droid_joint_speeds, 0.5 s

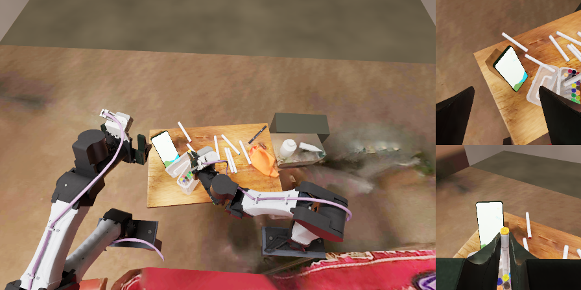R joints 72 91 40 56 36 0, 233 76 221, 81 58 7, 58 -81 -5, 9. L joints -13 40 54 -38 4 1, 240 243 278, 87 -27 -42, -30 -95 1, 83. Camera -116 -26 954, 47 2 -88, 5 -100 1

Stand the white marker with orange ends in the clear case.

[0.00, 0.08, -0.04, 0.12, 0.00, 0.00, 1.00, 0.00, 0.00, 0.00, 0.00, 0.00, 0.00, 0.04]
